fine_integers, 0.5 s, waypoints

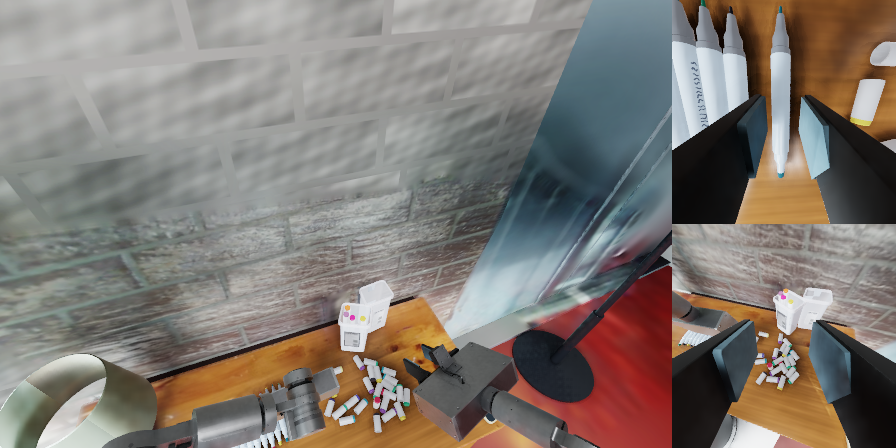R 362 -160 270, 67 48 -57, 58 -82 0, 41. L 374 76 29, 21 3 -98, 38 -92 6, 24. Base. Camera 71 0 879, 75 0 -66, 0 -100 0
36196,-16030,27045,-24360,-7761,-12749,4097,37360,7577,2854,30476,6104,3355,2443,0,0,0

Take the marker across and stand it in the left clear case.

36257,-15984,27022,-24318,-7739,-12721,4031,37390,7576,1849,30476,6104,3355,732,-41,4,7
